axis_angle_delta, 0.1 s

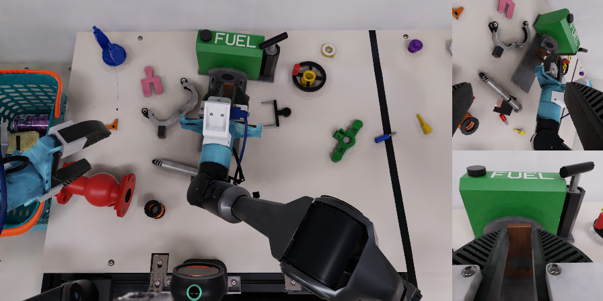R 422 -16 89, 96 -14 -24, -14 -99 4, 21. L 256 214 205, 60 -48 -64, 34 -58 75, 94. Camera 106 -15 709, 28 1 -96, 0 -100 -1

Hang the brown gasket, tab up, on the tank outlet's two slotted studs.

right position: 0.6 0.4 0.2; rotation: 0.81 -0.54 -0.22 1.8; gripper: 0.0
left position: 0.0 0.0 0.0; rotation: -0.59 0.54 0.60 0.1
